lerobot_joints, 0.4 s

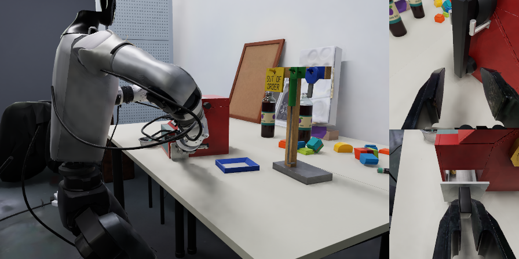R joints -48 -64 78 -11 49 -5 20, 228 -24 38, 14 85 -50, 99 -17 -2, 12. L joints -29 50 1 23 -26 13 -67, 349 206 106, 54 -76 -35, -81 -59 2, 41. Camera -95 -803 259, 42 89 -19, 91 -42 -1
{"right_j1.pos": -48.1, "right_j2.pos": -63.8, "right_j3.pos": 78.4, "right_j4.pos": -11.1, "right_j5.pos": 48.5, "right_j6.pos": -4.9, "right_j7.pos": 20.2, "right_grip.pos": 15, "left_j1.pos": -29.1, "left_j2.pos": 50.3, "left_j3.pos": 1.0, "left_j4.pos": 22.9, "left_j5.pos": -26.1, "left_j6.pos": 13.4, "left_j7.pos": -67.4, "left_grip.pos": 50}

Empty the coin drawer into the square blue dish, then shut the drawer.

{"right_j1.pos": -40.6, "right_j2.pos": -75.3, "right_j3.pos": 77.7, "right_j4.pos": -3.6, "right_j5.pos": 48.7, "right_j6.pos": -21.8, "right_j7.pos": 32.3, "right_grip.pos": 0, "left_j1.pos": -29.1, "left_j2.pos": 50.3, "left_j3.pos": 1.0, "left_j4.pos": 22.9, "left_j5.pos": -26.1, "left_j6.pos": 13.4, "left_j7.pos": -67.4, "left_grip.pos": 51}
